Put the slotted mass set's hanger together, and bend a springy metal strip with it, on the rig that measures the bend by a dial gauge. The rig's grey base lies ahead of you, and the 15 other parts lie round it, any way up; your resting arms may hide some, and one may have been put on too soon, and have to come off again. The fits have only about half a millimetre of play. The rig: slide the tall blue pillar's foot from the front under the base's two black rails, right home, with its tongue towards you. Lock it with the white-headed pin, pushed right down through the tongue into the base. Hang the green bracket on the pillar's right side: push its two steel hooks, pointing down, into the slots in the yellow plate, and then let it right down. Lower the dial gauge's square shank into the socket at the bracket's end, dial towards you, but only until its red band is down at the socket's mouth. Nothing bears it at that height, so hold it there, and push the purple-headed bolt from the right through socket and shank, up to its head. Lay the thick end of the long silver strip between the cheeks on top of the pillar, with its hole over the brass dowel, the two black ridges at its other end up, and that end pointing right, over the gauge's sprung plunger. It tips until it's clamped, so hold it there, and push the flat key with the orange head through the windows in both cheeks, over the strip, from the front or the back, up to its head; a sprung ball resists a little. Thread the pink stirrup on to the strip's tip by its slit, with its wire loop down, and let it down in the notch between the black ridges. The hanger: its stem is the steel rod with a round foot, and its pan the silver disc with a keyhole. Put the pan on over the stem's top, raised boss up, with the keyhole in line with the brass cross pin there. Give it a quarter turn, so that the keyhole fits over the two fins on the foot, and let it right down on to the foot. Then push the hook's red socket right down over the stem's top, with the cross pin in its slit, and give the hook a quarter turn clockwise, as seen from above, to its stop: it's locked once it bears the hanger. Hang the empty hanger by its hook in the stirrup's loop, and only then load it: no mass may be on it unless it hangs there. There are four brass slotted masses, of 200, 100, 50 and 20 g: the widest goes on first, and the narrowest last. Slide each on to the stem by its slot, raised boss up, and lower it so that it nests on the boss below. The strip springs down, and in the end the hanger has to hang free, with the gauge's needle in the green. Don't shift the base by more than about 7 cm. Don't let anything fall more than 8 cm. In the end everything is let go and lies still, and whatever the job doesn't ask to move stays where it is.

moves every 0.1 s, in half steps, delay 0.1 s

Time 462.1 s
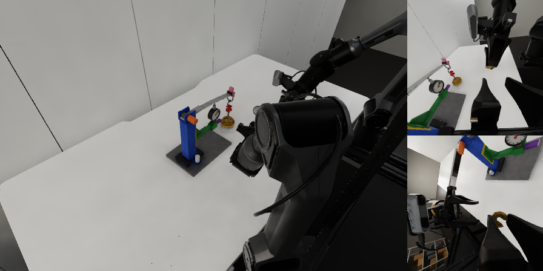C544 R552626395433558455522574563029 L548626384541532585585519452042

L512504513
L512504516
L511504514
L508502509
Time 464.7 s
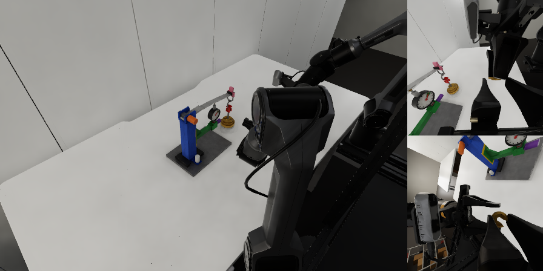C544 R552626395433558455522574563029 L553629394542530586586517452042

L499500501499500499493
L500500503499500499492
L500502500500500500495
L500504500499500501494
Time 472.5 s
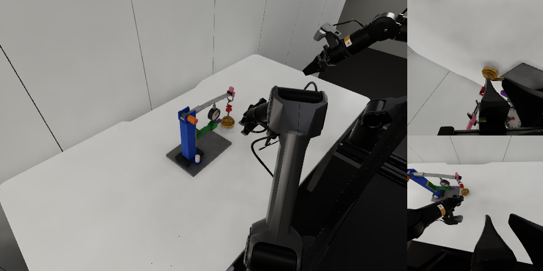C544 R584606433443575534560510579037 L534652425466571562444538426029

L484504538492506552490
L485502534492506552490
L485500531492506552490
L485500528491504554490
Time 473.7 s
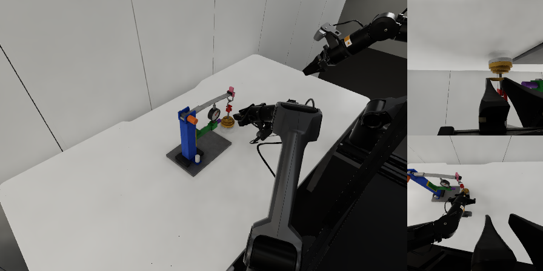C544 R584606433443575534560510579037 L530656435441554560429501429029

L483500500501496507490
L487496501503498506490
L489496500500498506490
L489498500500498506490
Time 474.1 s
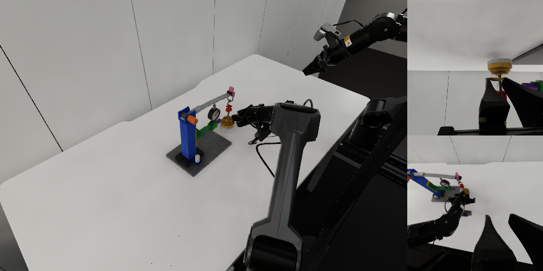C544 R584606433443575534560510579037 L529656435441554560429502429029

L489498500500498506490
L490498498
L493498498
L494496500
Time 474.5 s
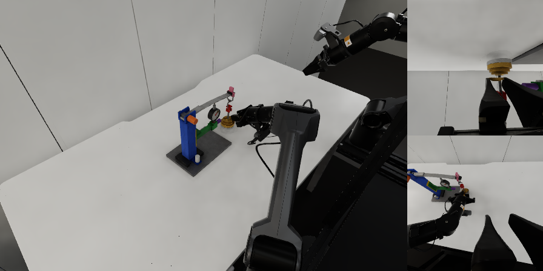C544 R584606433443575534560510579037 L528656435440553560430500429029

L497496500
hold
hold
hold
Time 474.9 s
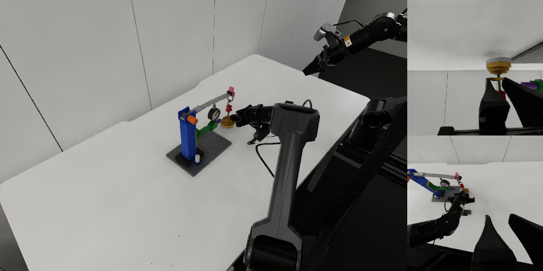C544 R584606433443575534560510579037 L528656435439552559430500428029

L494502500
L490504501
L482504504
L477504505
L476506504
L479508504
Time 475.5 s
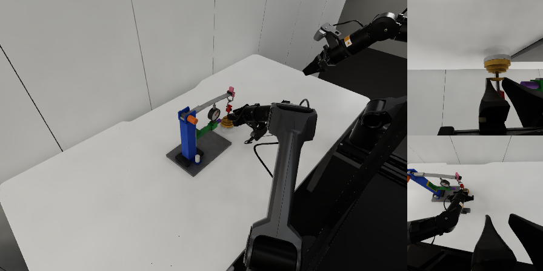C544 R584606433443575534560510579037 L524655436438551559431500427029

L489508503
L494506503
L497506503
L497508503
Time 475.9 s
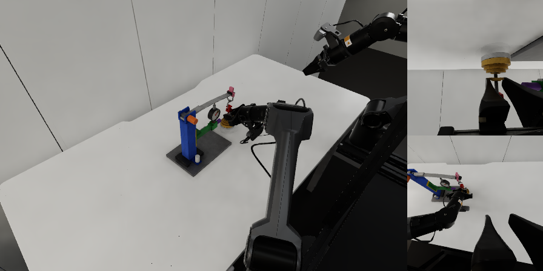C544 R584606433443575534560510579037 L521656436438552559431499428029

L497508503
L499510501
L503514500
L506516500
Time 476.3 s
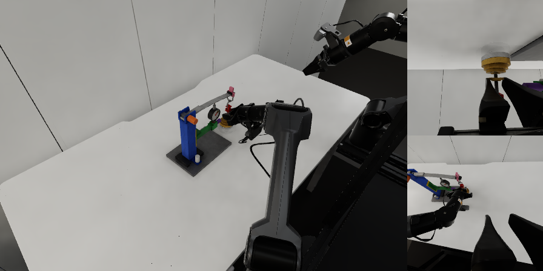C544 R584606433443575534560510579037 L520656437438551559431500428029

L507518499
L510516499
L513512499
L513510499
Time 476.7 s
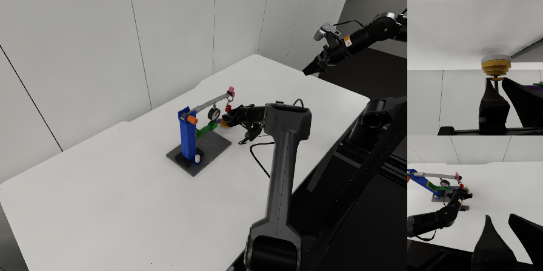C544 R584606433443575534560510579037 L520657437438552559431499428029

L508508500
L508508500
L508508500
L508506500
L508506500
L507506499
L506504500
L504504499
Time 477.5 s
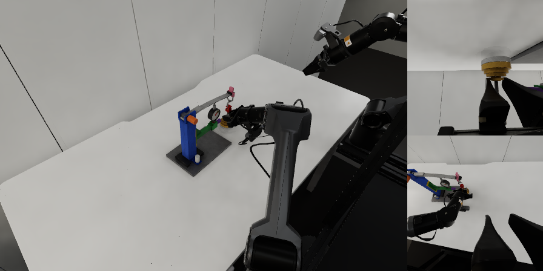C544 R584606433443575534560510579037 L521658437439552559431500428029

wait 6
L500500500500500500505
L499498501
L500498500500500500509
L501496501
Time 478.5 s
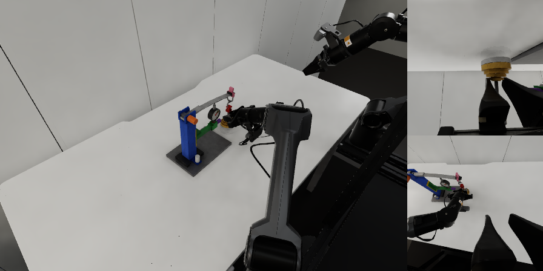C544 R584606433443575534560510579037 L521658437439552559430500428029

L500496503501500499514
L501496501
L499496501501500499496
L499494501500500500491
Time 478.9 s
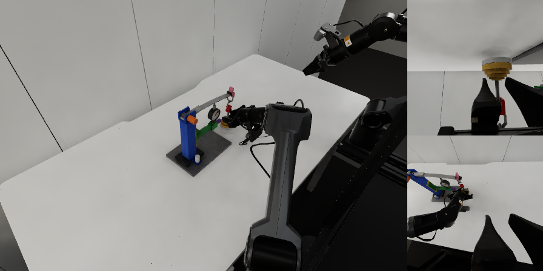C544 R584606433443575534560510579037 L521658437439553559430500428038

L499494501
L499494501
L500488500
L501482499
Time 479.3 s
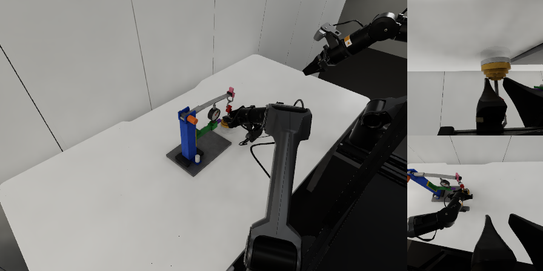C544 R584606433443575534560510579037 L521658437439553559430500428033

L507478493
L512476486
L516478482
L516480482
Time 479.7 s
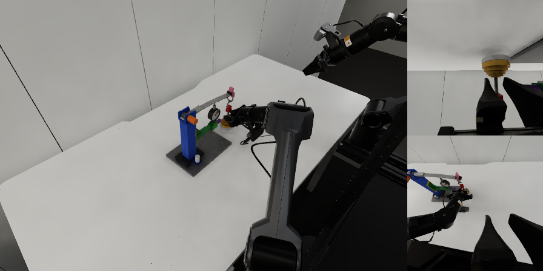C544 R584606433443575534560510579037 L523656435440553560429500429033

L513480485
L503482489
L503482489
L502482487503494500500
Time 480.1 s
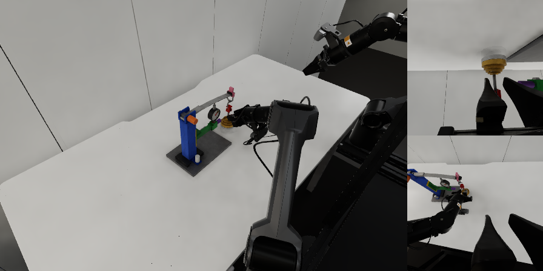C544 R584606433443575534560510579037 L525655434441553560429500430033

L506482486
L506482486
L502484490
L499486493
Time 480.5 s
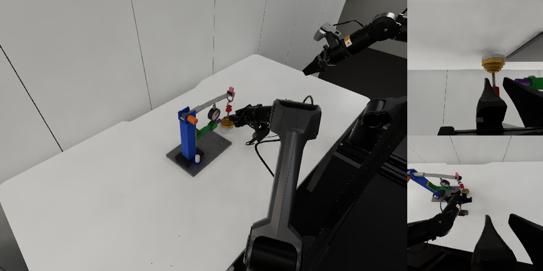C544 R584606433443575534560510579037 L527653432440553560429500429033

L494490494
L494490494
L496490496
L497490497
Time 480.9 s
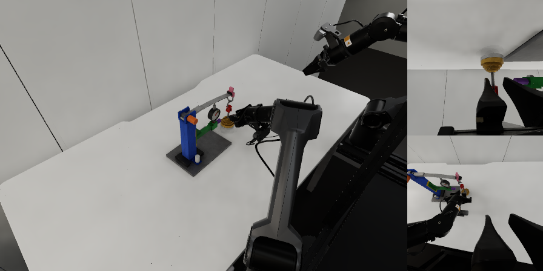C544 R584606433443575534560510579037 L526653432440553559430500429033

L499494499
hold
hold
hold
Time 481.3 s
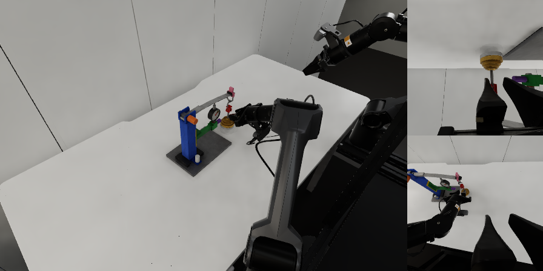C544 R584606433443575534560510579037 L526652432439553559431501428033

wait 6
L514488486
L527476471
L529466452506492494500
L522462442512484486500
L503468442519476479500
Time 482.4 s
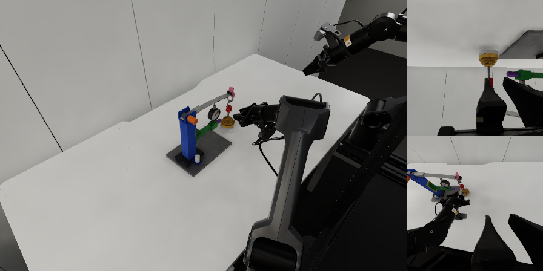C544 R584606433443575534560510579037 L531647425439553559433505426033

L487474446522472476500
L477480450522470474500
L474482453523470472500
L474482453523468472500
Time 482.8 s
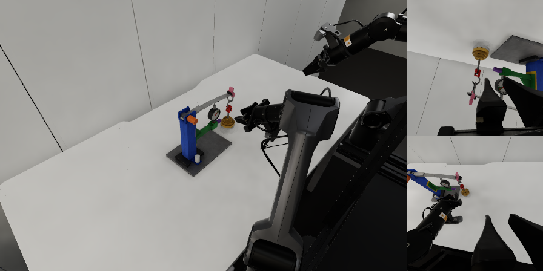C544 R584606433443575534560510579037 L529642417437554556447523418033

L473482454523468472500
L473482454523468472500
L474484453525468474500
L471484453525468474500
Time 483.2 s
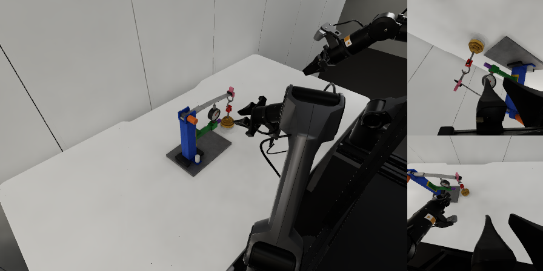C544 R584606433443575534560510579037 L527638409437557553467542415033

L471484453523468472500
L471482453523468472500
L473482454523468472500
L474484456523468472500
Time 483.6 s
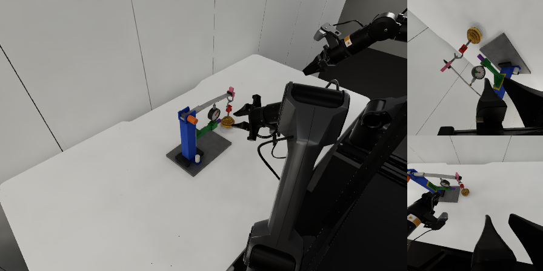C544 R584606433443575534560510579037 L523634401436559550489556418033

L475486454523468472500
L475486454523468472500
L477486456523470472500
L477486456523470469500
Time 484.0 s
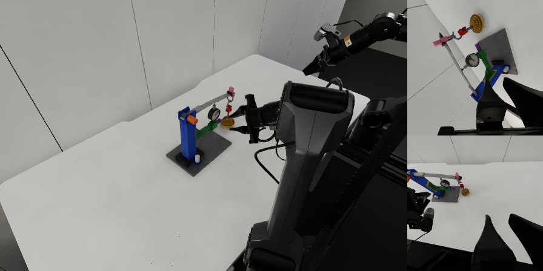C544 R584606433443575534560510579037 L520631393437562546512567427033

L478486457523470469500
L480486459523470469500
L482486459525470471500
L482486459525470471500
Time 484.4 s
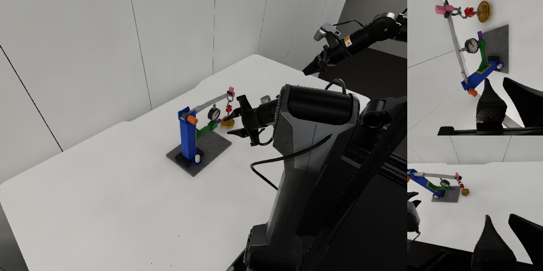C544 R584606433443575534560510579037 L516627386438566544534572440033

L482486459526470469500
L481486460526472469500
L481486460526472469500
L482486461525472471500
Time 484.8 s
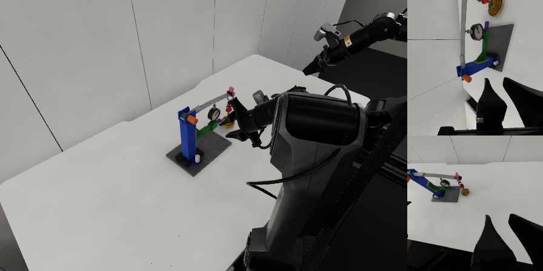C544 R584606433443575534560510579037 L513623378441569543555573458033

L484486460523470469500
L484486460523470469500
L484484460526472469500
L482484461526472469500
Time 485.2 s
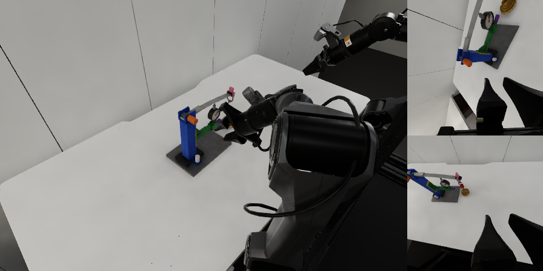C544 R584606433443575534560510579037 L510619370444572542571567479033

L484484463526472469500
L485484464525472471500
L485484464525470471500
L484482463526470472500
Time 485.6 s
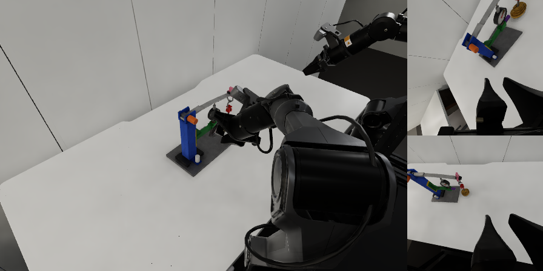C544 R584606433443575534560510579037 L507616363448574542582557501033

L484482463527470471500
L484482463527472471500
L485482464526472472500
L484482466526472472500
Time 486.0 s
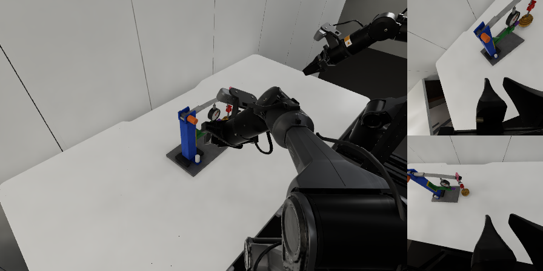C544 R584606433443575534560510579037 L504612356452576544588542523033

L484480466526472472500
L485478467526474472500
L485478467527474474500
L492486483520484483500
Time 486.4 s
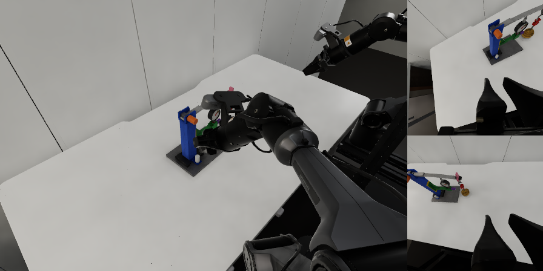C544 R584606433443575534560510579037 L501608348456577546587523544033

L490486487519486485500
L489484488517486486500
L488482487519486485500
L492486494514492492500
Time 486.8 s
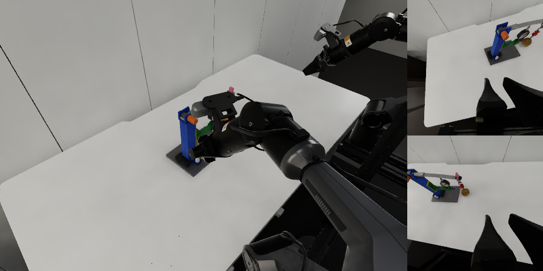C544 R584606433443575534560510579037 L500607344459578547583512554033

L492486497513492493500
L490486498513492496500
L489484497513490493500
L490484496513492493500
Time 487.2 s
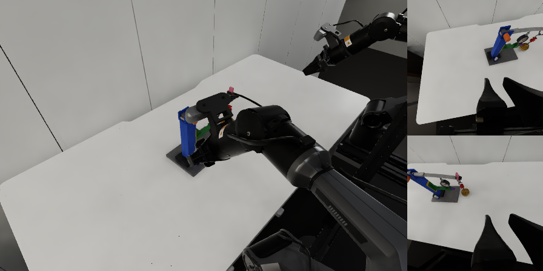C544 R584606433443575534560510579037 L499605342460577549580504559033

L489484494513492493500
L490484496511492495500
L492488500509496497500
L493490504
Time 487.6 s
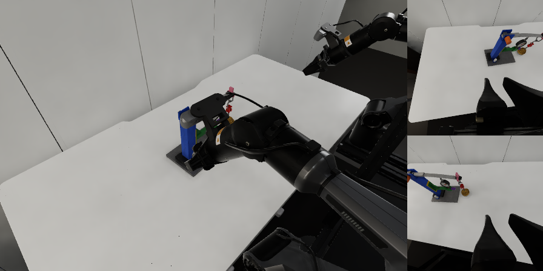C544 R584606433443575534560510579037 L498604340461577551578498563033

L493490504
L493492504
L491492505
L494492506
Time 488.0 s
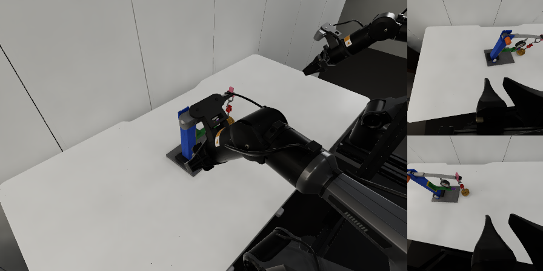C544 R584606433443575534560510579037 L498604340462577551578497563033

L494494506
L496494504
L496496504
L497498503
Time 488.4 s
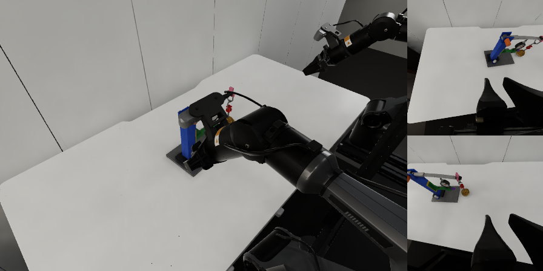C544 R584606433443575534560510579037 L498603341461576552578497563033

hold
hold
hold
hold
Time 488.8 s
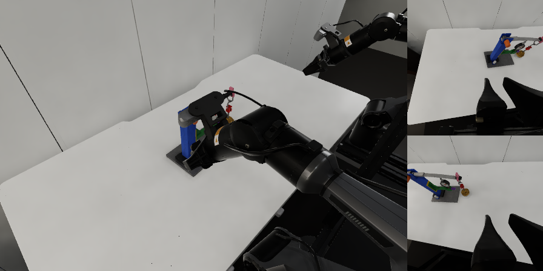C544 R584606433443575534560510579037 L498603341461575553578497563033

hold
hold
hold
hold
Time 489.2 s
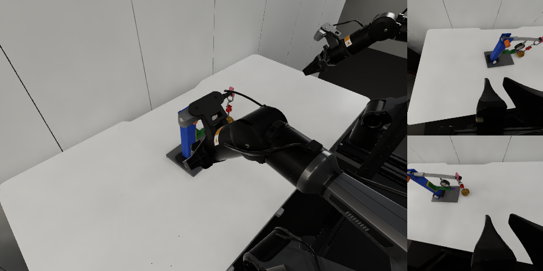C544 R584606433443575534560510579037 L498603341461575553578497563033

hold
hold
hold
hold
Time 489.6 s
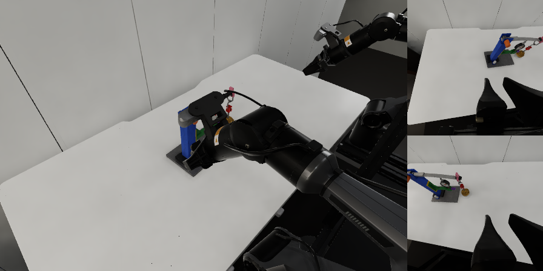C544 R584606433443575534560510579037 L498603341461575553578497563033

hold
hold
hold
hold
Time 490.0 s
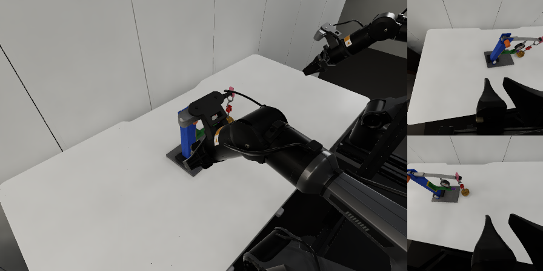C544 R584606433443575534560510579037 L498603341461575553578497563033

done
